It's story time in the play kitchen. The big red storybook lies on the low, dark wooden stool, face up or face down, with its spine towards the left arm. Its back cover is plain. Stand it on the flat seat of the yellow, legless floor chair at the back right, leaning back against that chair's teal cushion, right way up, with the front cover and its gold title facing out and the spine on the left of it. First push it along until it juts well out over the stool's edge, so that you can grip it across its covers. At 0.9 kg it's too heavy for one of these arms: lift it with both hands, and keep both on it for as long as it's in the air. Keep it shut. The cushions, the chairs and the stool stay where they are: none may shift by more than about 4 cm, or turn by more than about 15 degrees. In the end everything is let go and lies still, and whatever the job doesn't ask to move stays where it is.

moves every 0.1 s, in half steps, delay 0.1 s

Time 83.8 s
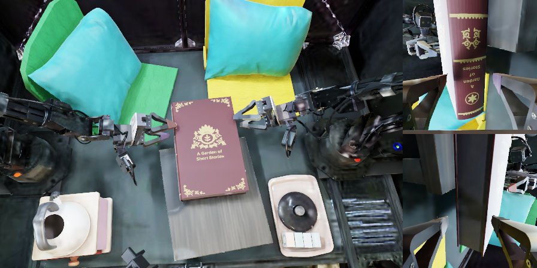C567 R531670330409539489539592507060 L486668322593537509537407504059

hold
hold
hold
hold
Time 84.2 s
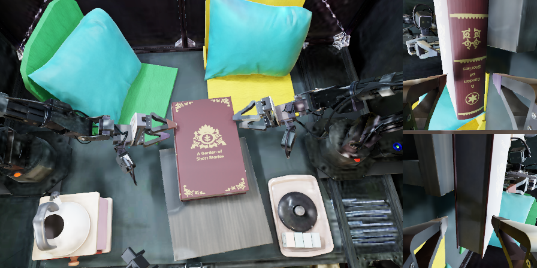C567 R530670330409539488539592507060 L486668322593537509537407504060

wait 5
R494502504497496514500 L502506502503496486500
R485504507494492530500 L506510504504492472500
R481504509491498540500 L510510503507494462500
R485502507489502537500 L512506497506500464500
R492500499490502527500 L508502495506502474500
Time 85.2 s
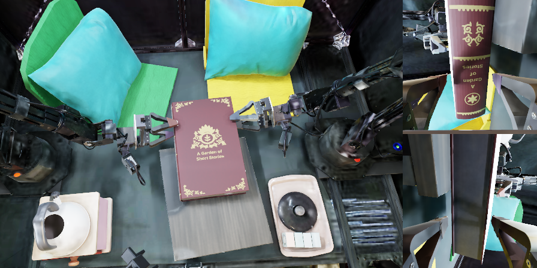C567 R527671330404523483522597507060 L488669324597520513520402504059

R494500498493502520500 L506502494505502480500
R492500497495502520500 L510500497505502480500
R488500493495500520500 L516496497505502478500
R488498495495500522500 L516496497505502478500
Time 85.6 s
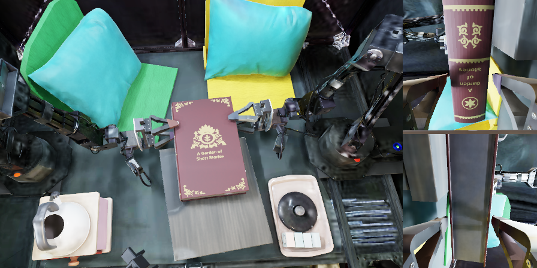C567 R524671330402507483506600503060 L490669324599504513504400501060

R494498494495500514500 L510496497503502486500
R498498496498500506500 L504496494503502492500
R502496494 L500498496
R504496496 L498496496
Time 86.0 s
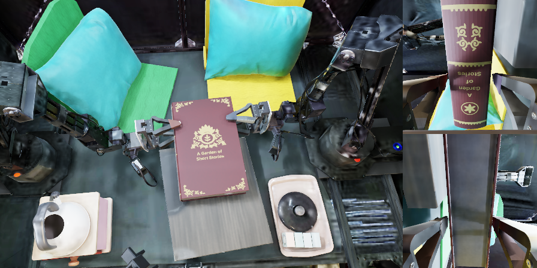C567 R522671330401501484501600501060 L492669324599498513498400500060

R504498496 L498498496
R504496494 L498500494
R504498496 L498498496
R504498496
R502498498
hold
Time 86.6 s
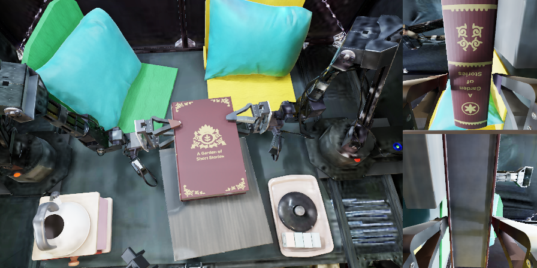C567 R522671330401500483500600501060 L492669324599498513498400499060

hold
hold
hold
hold
